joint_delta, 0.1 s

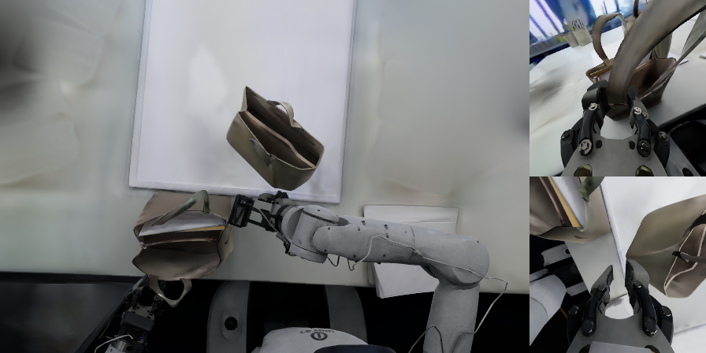R joints 8 -77 8 -95 -9 10 76, 402 102 313, 24 38 -89, 94 -31 12, 20. L joints 155 -74 -130 -123 79 -34 38, 218 378 251, 92 -38 -9, -39 -89 -24, 30. Camera 394 149 1598, 6 -4 -100, -1 -100 4

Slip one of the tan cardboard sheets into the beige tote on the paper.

R502473487497491510502501 L496495500497503493499470
